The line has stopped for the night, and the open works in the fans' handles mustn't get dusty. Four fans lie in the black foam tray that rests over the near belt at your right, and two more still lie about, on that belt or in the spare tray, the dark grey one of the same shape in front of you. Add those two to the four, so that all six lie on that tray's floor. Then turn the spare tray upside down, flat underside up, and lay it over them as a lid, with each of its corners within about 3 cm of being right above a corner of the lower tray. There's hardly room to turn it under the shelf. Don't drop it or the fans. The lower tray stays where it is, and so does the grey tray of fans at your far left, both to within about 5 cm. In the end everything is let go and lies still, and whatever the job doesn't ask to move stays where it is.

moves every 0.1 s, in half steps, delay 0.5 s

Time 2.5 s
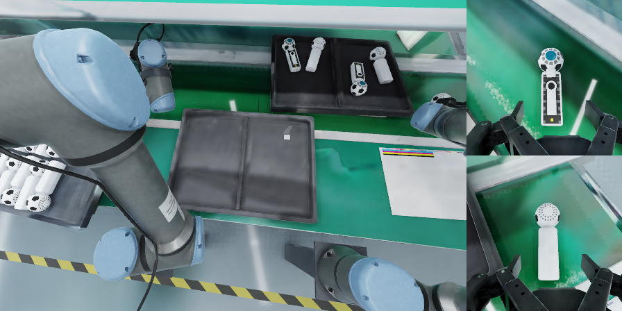C568 R684668355527584546586500449087 L407668402466584542578501562088

R509536522499500498484 L483536520502500499484
R514550529 L478550528
R515556533 L474558531499502498500
R515554533 L476554529
R512542525 L480544523
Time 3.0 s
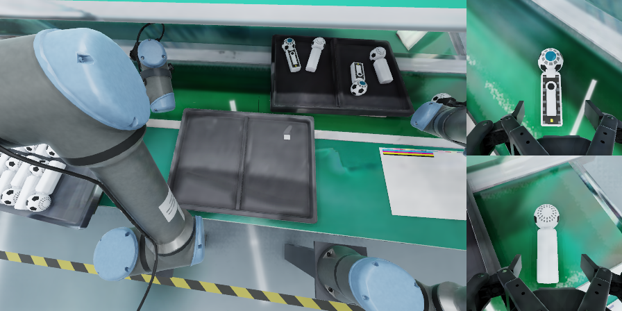C568 R684670355528584546585500448070 L406670403466584543578500562070

R511532520 L485534519
R506520513 L489524512
R506516511 L492518509
R504510507 L495510504
R503504503 L499504503
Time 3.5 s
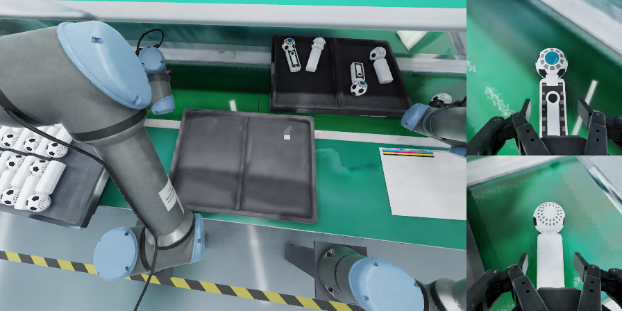C568 R687680361528584546586499449069 L402680408467584543579499562070

hold
hold
hold
R500500500502500499460 L498502501500500500460
R500500500502500499460 L498502501500500500460
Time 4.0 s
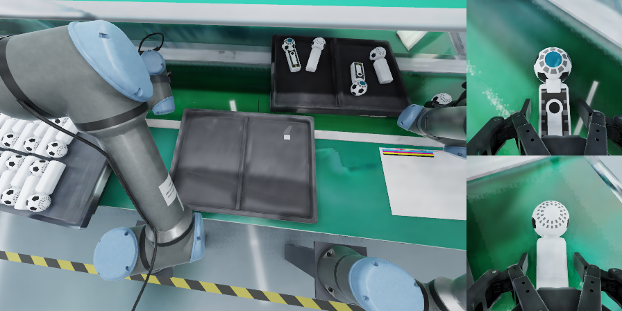C568 R688684364528584546586499449069 L400684411467584543579499562070

R500502500500500500460 L498500501500500500460
R500502500500500500460 L500500500500500500460
R500502500500500500460 L500500500500500500460
R497498499500500500460 L500500500500500500460
R497498499500500500460 L500500500500500500460
R497498499
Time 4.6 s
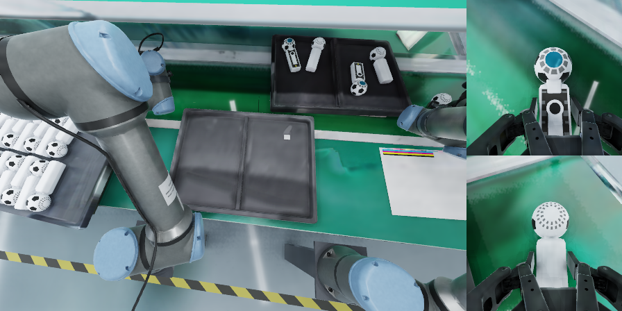C568 R688684364528584547586500449043 L400684411467584543579499562043

hold
hold
hold
R500484500 L500486500
R500470500 L500472500
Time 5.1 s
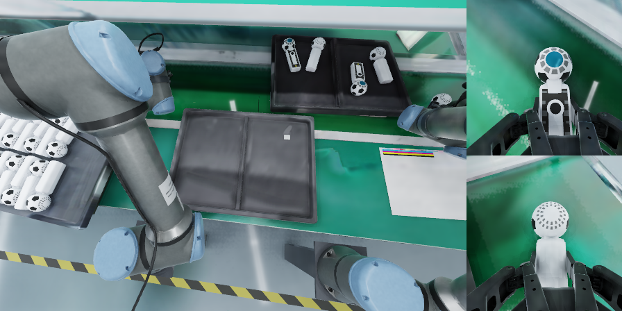C568 R688684363528584547586500449043 L400684411467584543579499562043

R500440500 L500440500
R500422500 L500422500
R501426502 L500426500
R501444502 L500446500
R501474502 L500472500
R501486502 L501486502
hold
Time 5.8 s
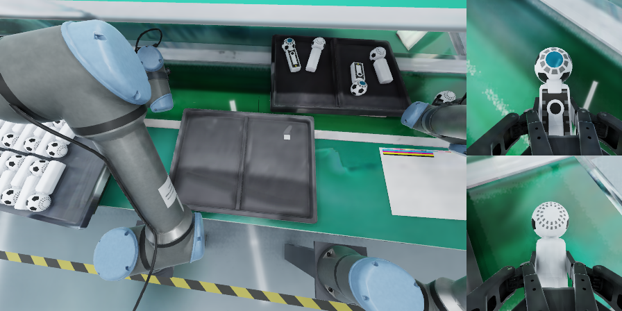C568 R688676363528584546586500449043 L400676410467584543579500562043

hold
hold
hold
R489496504 L512500498500504500490
R475494508502498499490 L525498498500506500490
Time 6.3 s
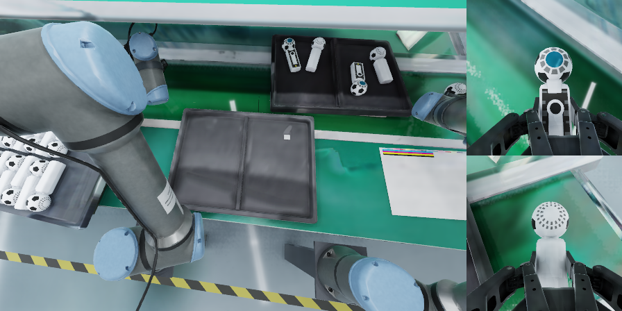C568 R688669363528584547586500449043 L400669411467584543579499562043

R450490514504498501490 L559498495500516500490
R437486518506496500490 L584496494500522500490
R417482523508496498490 L618496489500530500490
R409482525508494498490 L633494489502534499490
R404484527508496498490 L647492488502538499490
R404484529506494498490 L649494487500538500490
R404484527503496497490 L652494489501538502490
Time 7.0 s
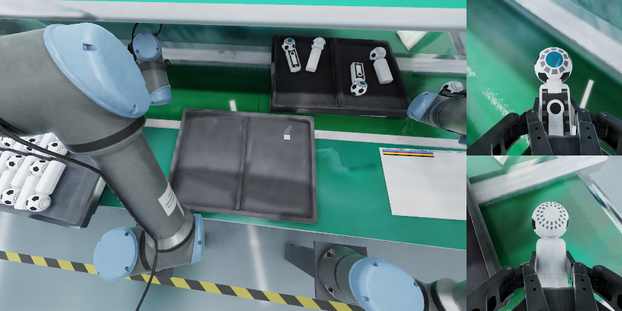C568 R681667366528583549586501450043 L408669410471584545584500555043

R404484527503494495490 L649494487500538500490
R404486527503496495490 L650492489502538499490
R404488527501494496490 L649494487500538500490
R403490525499496496490 L651494487500538500490
R402492523496494495490 L649496487500538500490
